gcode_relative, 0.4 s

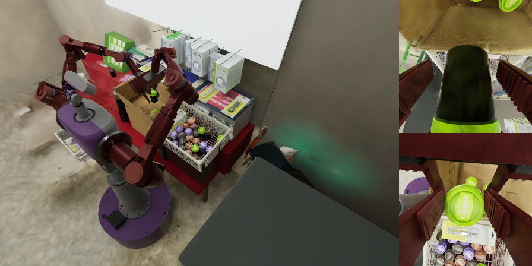R 445 102 315, -3 34 -94, 100 9 0, 42. L 445 103 256, 0 -65 -76, 100 1 0, 70. Camera -185 -802 1137, 50 41 -76, 63 -77 0

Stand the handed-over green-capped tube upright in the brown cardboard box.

T1 G91 G1 X0.0 Y0.0 Z0.0 A0.0 B0.0 C0.0 S31.9
T2 G91 G1 X0.0 Y0.0 Z0.0 A0.0 B0.0 C0.0 S35.7
